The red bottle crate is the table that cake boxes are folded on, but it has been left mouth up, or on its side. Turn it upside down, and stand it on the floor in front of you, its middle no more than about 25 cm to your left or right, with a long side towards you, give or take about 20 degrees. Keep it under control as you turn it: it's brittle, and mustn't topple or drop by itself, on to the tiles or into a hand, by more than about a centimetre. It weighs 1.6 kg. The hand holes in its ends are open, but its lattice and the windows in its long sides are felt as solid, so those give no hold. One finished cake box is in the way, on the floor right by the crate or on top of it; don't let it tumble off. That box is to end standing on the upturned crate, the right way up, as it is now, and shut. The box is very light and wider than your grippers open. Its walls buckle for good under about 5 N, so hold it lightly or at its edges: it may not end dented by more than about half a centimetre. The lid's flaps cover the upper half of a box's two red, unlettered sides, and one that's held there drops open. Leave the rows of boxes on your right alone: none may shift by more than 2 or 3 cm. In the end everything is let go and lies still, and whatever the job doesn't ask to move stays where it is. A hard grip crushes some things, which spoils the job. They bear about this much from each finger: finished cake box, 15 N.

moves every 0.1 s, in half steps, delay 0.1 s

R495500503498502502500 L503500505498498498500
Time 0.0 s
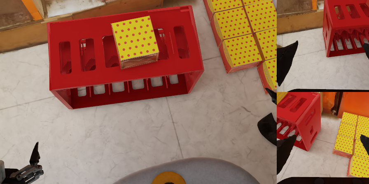C576 R589698311458558569585500552092e613663169 L434696273503556583600499497093e464644126

R491502504495506503500 L507502508497496495500
R479500512490510508500e526500514 L514502519494490489500
R472500516485514511500e593464524 L521502527492484482500e468520518
R462502516479516512495 L528498539491482478495e459532528
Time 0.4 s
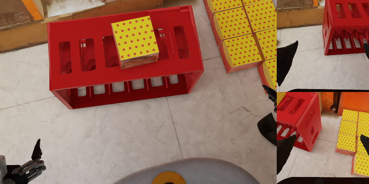C576 R586697314460560569589509544092e621660174 L436697276501560580599490506093e460648129

R455512511475518513495 L534504540489482477495
R451518510471518512494e647432605 L534500544489482477494
R450516512473518513500e604470614 L536504541487482475500e386496547
R453508517475518513500 L535506538487482477500
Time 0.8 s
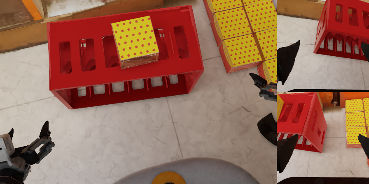C576 R579700317463567564593523529087e645650187 L441699283501566575595475521087e449652136

R453502521477520513500 L532504540489480477500
R455500527479520514495e510548596 L532502542489480477495e448550579
R453500527480520516495e515534601 L532502542487480475495e439538585
R460502526479522514494 L530504541487480477494
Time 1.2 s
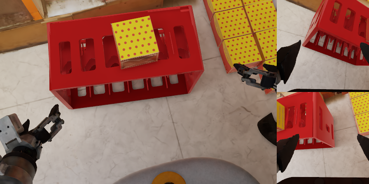C576 R570701321465575557592537508084e651657207 L448700290502573568584462538084e436660150

R458504524479520514500 L528504543489480477500
R457500530480520516500e504514603 L530504543489480475500e450520590
R459504528478522516500e502508603 L528506543487478475500e448510589
R465506527477522511495 L524508540485480476495
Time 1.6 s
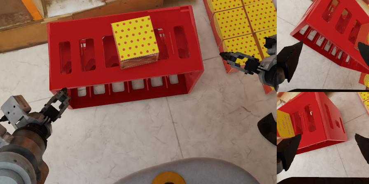C576 R561702325465580549587547486080e650663225 L454701298506579562568452555080e428668168

R458504526476522515495 L530508541487480475495
R455502527478522516494 L528506543487478475494
R457504528478522516500e478512575 L530508541487478475500e483510580
R455504527476522517500e486498577 L528506543487478477500e474496574
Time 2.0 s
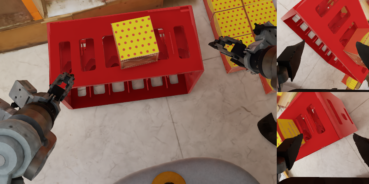C576 R553703329463584541577552463074e643670241 L460702306512583555549447569074e427675185

R465506529477522513500 L523508538486478479500
R462506527477524513495 L528508541487478475495
R458506526476524515495e474504556 L530508541485478474495e497502563
R456504525476522517494e484492556 L528508541485478474494e485490560
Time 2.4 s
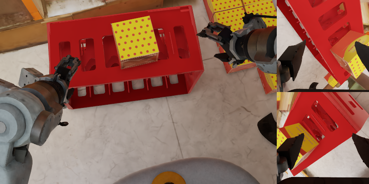C576 R544704333460586532563551442071e637673253 L466704314519585549527448581071e427677199

R465506529479522514500 L522508540487478477500
R462506527476524515500 L526510540487478475500
R459506522474524515500e476498544 L528508541485478474500e502496549
R462506523479520514495e489486543 L525508536487480477500e486484544
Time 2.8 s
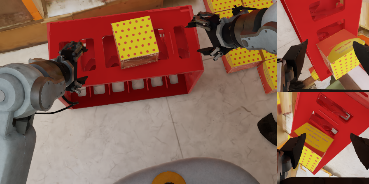C576 R536705338455586524546546424067e631674262 L473705322528585544504453588067e428678210

R475506523483516511495 L516508532489484483500
R478506518486514509500 L515508524491486486500
R486502509491508504500e498492518 L509504514496492491500e483482515
R488500508493508505500e504486517 L508502510495494493494e473476511
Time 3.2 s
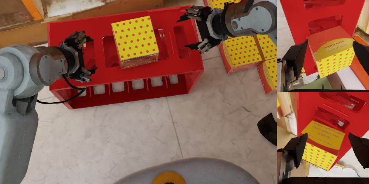C576 R530706341451585519534539415062e628673268 L477706328534584542488460591066e427677217

R491500512493508505500 L502504511495492495494
R490502508493506505500 L510502512495494493495
R488502508493506505500 L508502512495494493500
R488502508493506503500 L508502512495494493500e496494511
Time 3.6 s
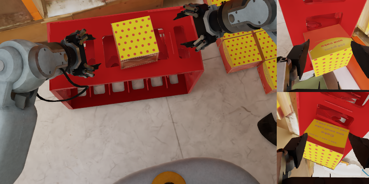C576 R528707343449584517529536411062e628672270 L478706330536584541482463591061e425675219

R492500507 L505502505e491492504
R493498505497504503500 L501502506498496498500
R493500505495506505500 L504502509497494495500
R493500505495504503500 L505502507
